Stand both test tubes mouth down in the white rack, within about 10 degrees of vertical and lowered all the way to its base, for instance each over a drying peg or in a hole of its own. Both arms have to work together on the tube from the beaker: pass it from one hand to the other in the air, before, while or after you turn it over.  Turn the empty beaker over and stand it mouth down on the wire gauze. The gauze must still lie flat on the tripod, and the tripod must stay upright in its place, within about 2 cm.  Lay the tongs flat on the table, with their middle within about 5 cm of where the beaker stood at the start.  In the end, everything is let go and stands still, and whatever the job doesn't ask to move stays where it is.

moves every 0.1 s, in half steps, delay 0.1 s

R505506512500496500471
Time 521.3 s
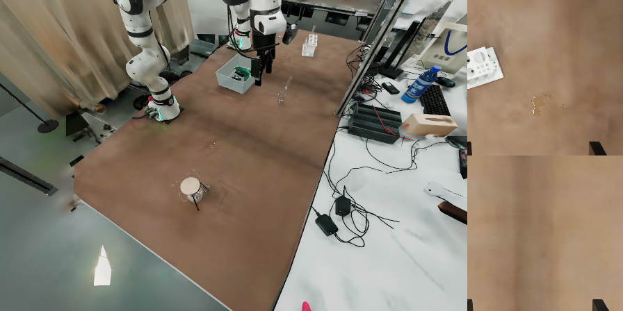C555 R531606410512599493451500413088e420551471 L640592649499600496446497416088e540546709

R511512523498494500471
R525530556496484499471
R537546584494474499488
R545564615493464496500
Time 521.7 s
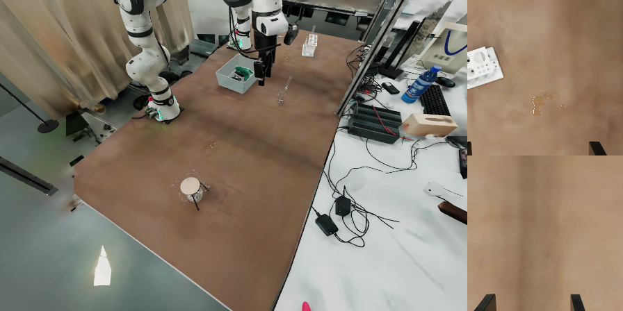C555 R534608415512599494454500411059e421551472 L640592649499600496446497416088e540546709

R549572634493458496500
R544576643491454496500
R540574644491452496500
R539572642489452495500
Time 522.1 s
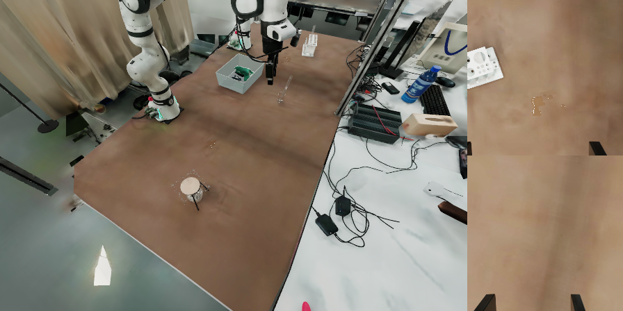C555 R546623439516599496476499403060e422551476 L640592649499600496446497416088e540546709

R539570640489452495500
R542570636491452494500
R548572636493452494500
R555576633494452492500
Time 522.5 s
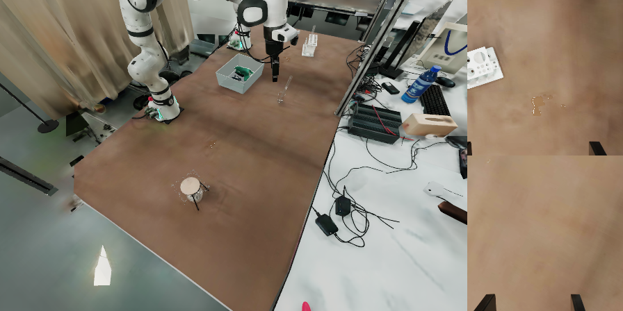C555 R552633459519598497497497400060e424551480 L640592649499600496446497416088e540546709

R561582633494454492500
R565584634496454493500
R567584634496452493500
R571582635498452491500
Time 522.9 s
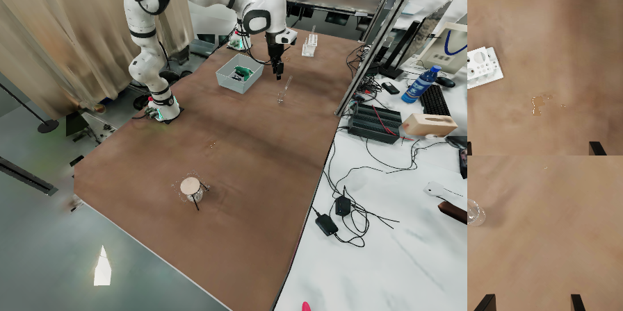C555 R560645482523597500520495402060e430554482 L640592649499600496446497416088e540546709

R573580636498452491500
R575572628499454489500
R576568622501458490500
R569556602500464492500
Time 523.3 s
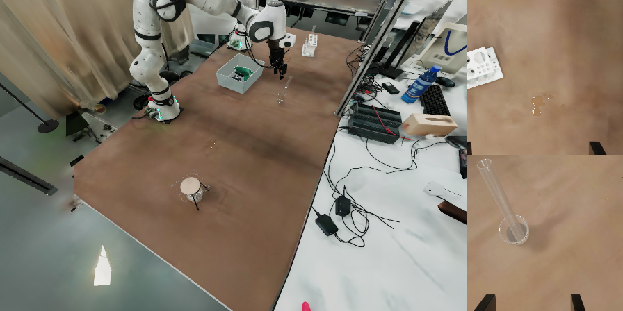C555 R569658504526596506543494410060e439559484 L640592649499600496446497416088e540546709

R561546585500470492500
R551530558500478494500
R540516539500484494500
R531504518499488496500
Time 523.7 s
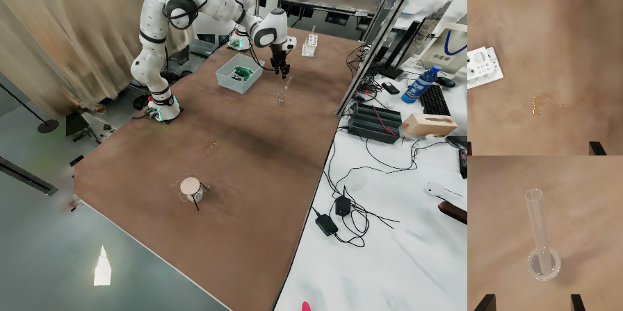C555 R575667517527596511555494416060e448566486 L640592649499600496446497416088e540546709

R523496508499492496500
R516492502499494498500
R514492501
R512494501
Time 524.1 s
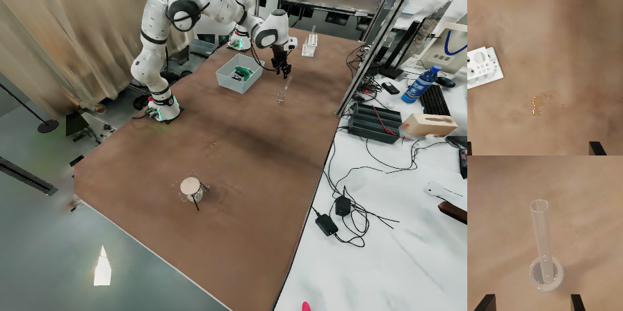C555 R577667519528595512557494418060e449567486 L640592649499600496446497416088e540546709

R510494501
R510496501
R510496501
R510496502
R510496502
R510496502
R510496501
R510496501
R508498500
R506498501
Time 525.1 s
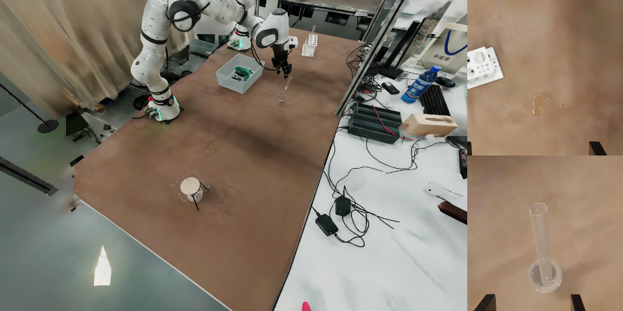C555 R577667519528595512557493418060e450567486 L640592649499600496446497416088e540546709

R506498501
R506498501
R506498500
R504498499
R504500499
R504500499
R504500499
R504498499
R504498499
R504498499
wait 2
R508504502
R513508505
R525522515
R538534522498496500500
R554548532
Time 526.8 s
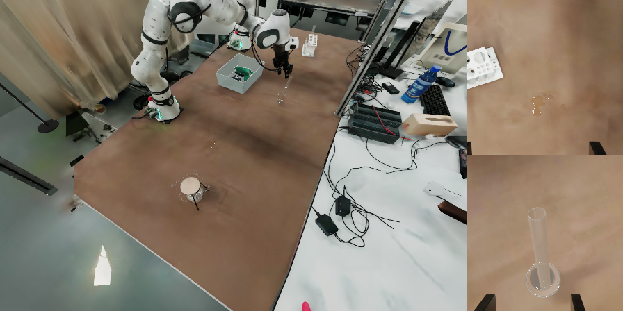C555 R579668520528595512558493419060e452570486 L640592649499600496446497416088e540546709

R565558537498496500500
R568560534
R566558531498498500500
R558546523
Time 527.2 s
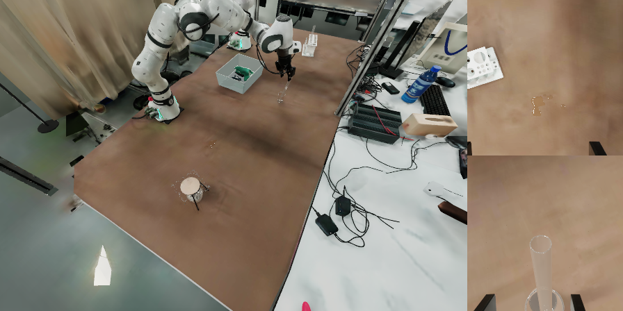C555 R586676525528595513561493421060e458578488 L640592649499600496446497416088e540546709

R549534519
R536518511
R525508506
R516500502
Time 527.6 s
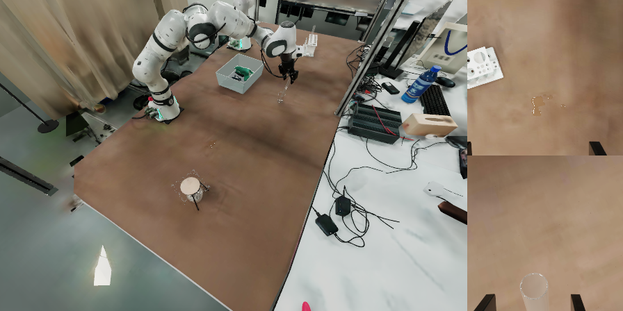C555 R592683528528595513561493421060e464586490 L640592649499600496446497416088e540546709

R508496500
R504496499
R502496499
R502496499
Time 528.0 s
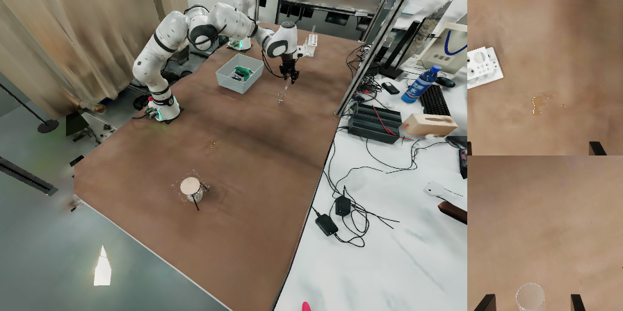C555 R594683528528595513561493421060e465588491 L640592649499600496446497416088e540546709

R502498499
hold
hold
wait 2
R502498499498502500460
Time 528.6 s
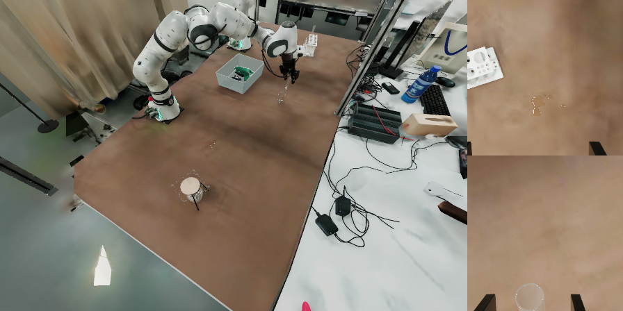C555 R594683528528595512561492422060e465588491 L640592649499600496446497416088e540546709

R502498500498502500460
R500500500500502500460
R500500500500502500460
R500500500500502500473
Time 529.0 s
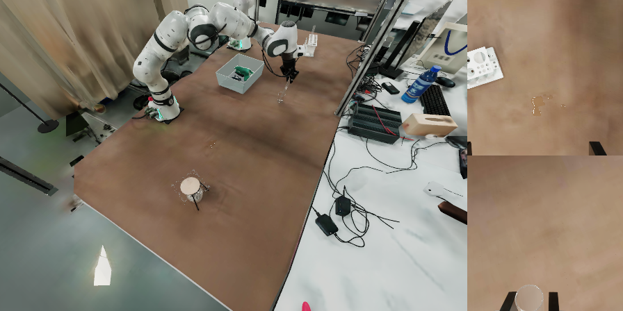C555 R594682528528595512562491422023e465588491 L640592649499600496446497416088e540546709

R500500500500502500480
R500500500500502500481
R500500500500504500481
hold
hold
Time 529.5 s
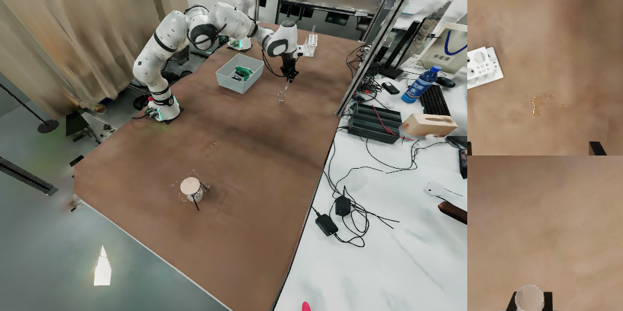C555 R594682528529595512561491422018e465588492 L640592649499600496446497416088e540546709

hold
hold
R502492500
R501484502
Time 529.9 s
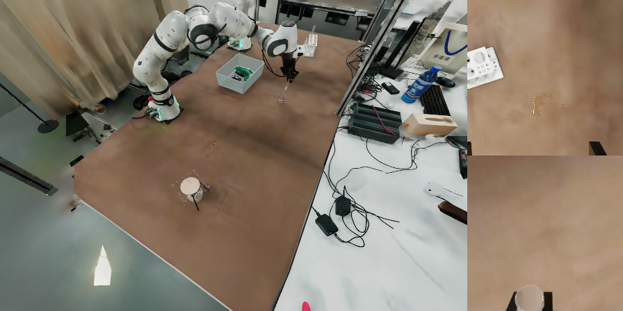C555 R594682528529595511561491421018e465588492 L640592649499600496446497416088e540546709

R506460508
R510438511
R513412516 L496502493498502501461
R514394520 L493506486495504503461
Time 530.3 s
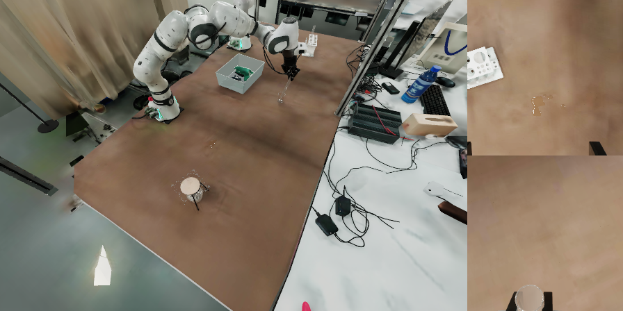C555 R596677529529595511560491421018e465588493 L640592649499600496446497416088e540546709

R511390521505504503490 L482514465485510509462
R509390523509508504490 L472522446476516515478
R503410521524524510490 L465532425468520519493
R497430522537540516490 L464538415462520521500
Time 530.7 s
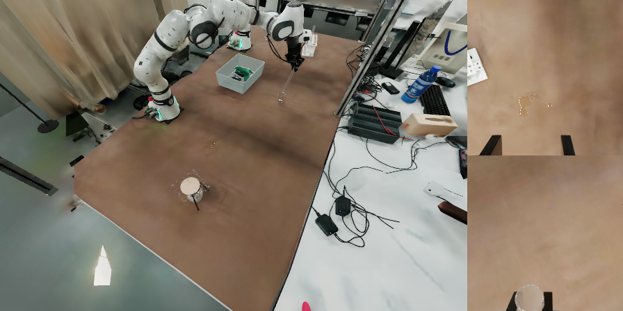C555 R598662531528595510557492419018e465588494 L637594644494599490443488419049e540546709

R491456518552558523490 L461540410460520521500
R488474514563572530490 L461540410457518522500
R487484509569580536490 L460540412457514522500
R488488505573582539490 L458538411458512520500
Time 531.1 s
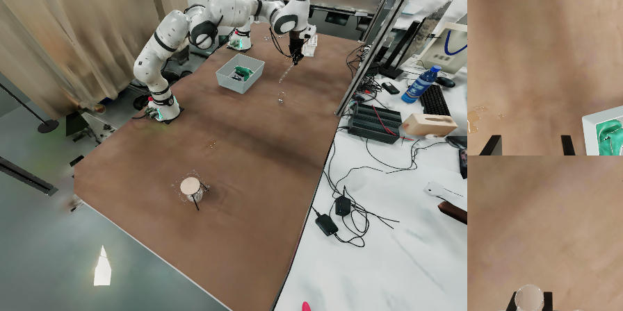C555 R596654534523594524529517406018e465588493 L630600629480594472439465429049e541546708

R486486507572584541490 L458538411460508521500
R481484510571582545490 L457536411460504521500
R478480513571582547490 L455536408460502521500
R476478513570582549490 L454536406462500519500
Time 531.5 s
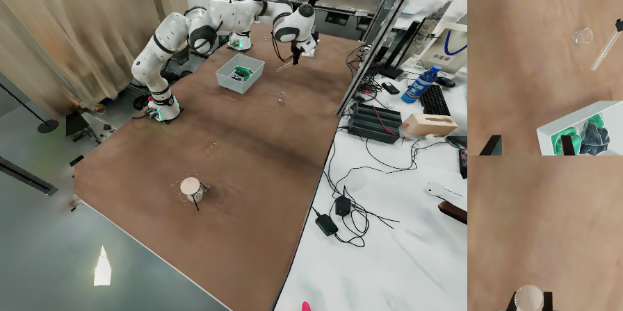C555 R595653534519587546479550416018e465588486 L624606616468583454442444440049e542547707

R472476512568580550490 L452538403462496519500
R466472506567578552490 L452536403465494518500
R462470505566576556490 L452536405466490518500
R458470502566576558490 L452536405468488519500
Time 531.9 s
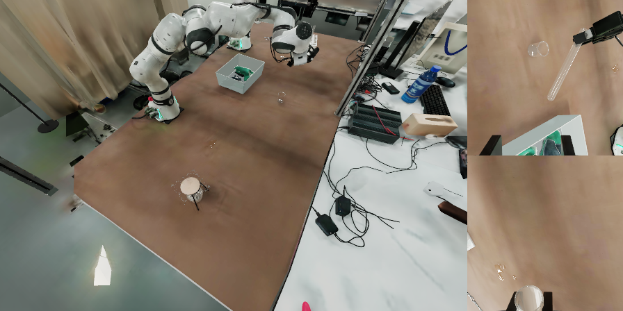C555 R595652536522571567436562455018e463586479 L617612602460568439451428451049e543547706

R457470499565574560490 L454536406471484517500
R455474497567572562490 L454536406473482518500
R456476495563566559490 L456534413475482516500
R456480493560560556490 L458532419478482515500
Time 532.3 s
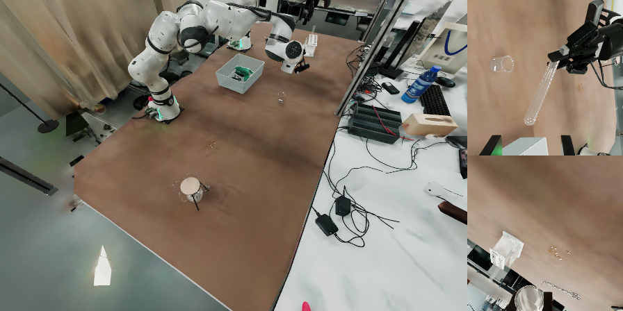C555 R593648537530552580411545504018e459581474 L610618587459554426464416459049e543548703

R461484492550550548490 L467526434483482512500
R463486493541542541490 L475522444487484509500
R467488492528530530490 L483512461490488506500
R471488493519522521490 L488506472493492502500
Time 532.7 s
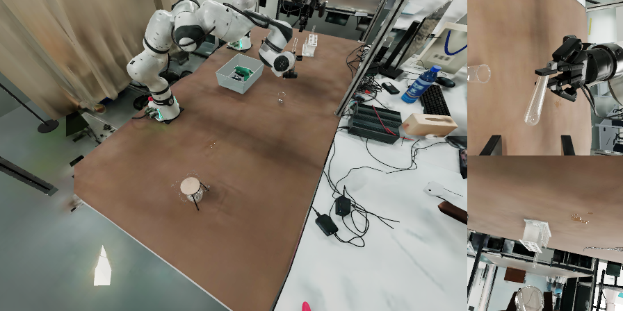C555 R591646537538538584408517534018e456578470 L604622577462545419474411463049e543548701

R475490492511516513490 L496500483494494500500
R480490491504512507490 L499498489494496499500
R480492491501510504490 L500496492
R482490491499508504490 L500496492
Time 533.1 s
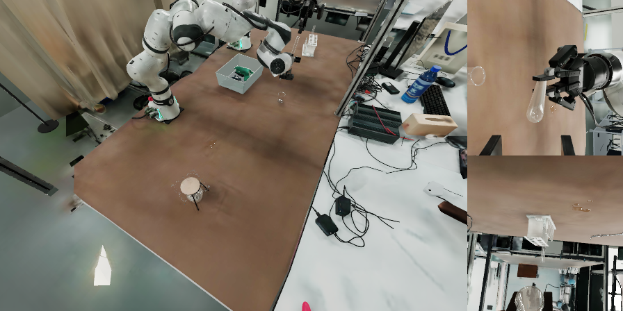C555 R590646537540535585409509540018e455577469 L603623575463543418476410463049e543548701

R482490491499508504490 L500496494
R482492489500508502490 L500496494
R482492489500506502490 L500496494
R482494491500506502490 L500496494
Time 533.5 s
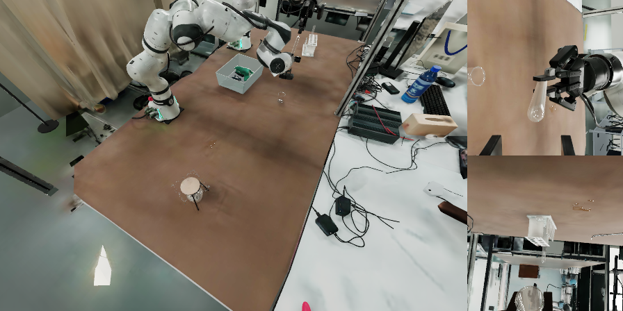C555 R590646537540535585409508540018e455576469 L603623575463543418476410463049e543548701

R482494491500506502490 L500496494
R482494491500506502490 L498498493
R482494491500506502490 L497500495
R482494491500506502490 L497500497
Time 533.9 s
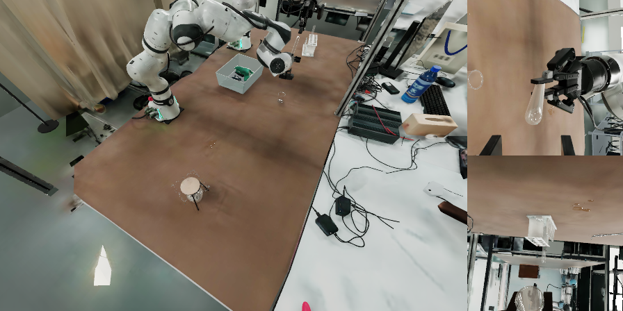C555 R590646537540535585409508540018e455576469 L604623574464542417476410465049e543548701

R482494491500506502490
R483498494
R486502497
R492504500
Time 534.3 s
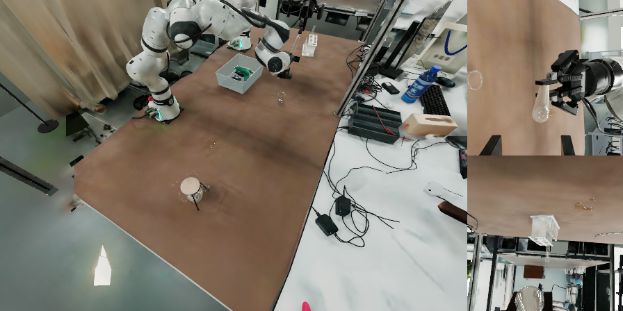C555 R588644536542535583410507543018e453574469 L604623574464542417475410465049e543548701

R496506501
R498506501
R500504502
hold
